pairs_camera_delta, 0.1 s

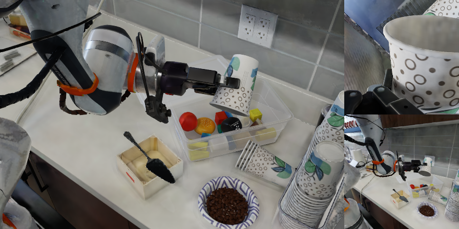R 140 -57 732, 96 18 -22, 20 13 97, 75. Camera 797, 0 -72 -70

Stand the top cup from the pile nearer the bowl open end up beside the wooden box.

position x=-53 y=-14 z=+30 rotation rx=-20.4 ry=-4.0 rz=+5.7 grip=+1
